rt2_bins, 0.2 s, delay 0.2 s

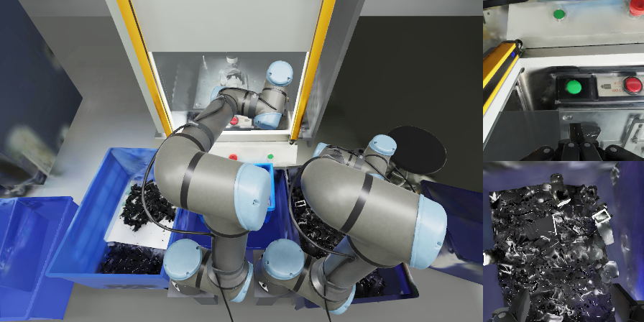R 303 -470 447, -1 0 -100, 0 -100 0, 87. L 592 -144 648, 45 -1 -89, 1 100 0, 0. Camera -197 -25 1441, 55 0 -84, 0 -100 0

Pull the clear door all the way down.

0 128 128 128 128 128 128 0 128 128 120 128 128 128 255
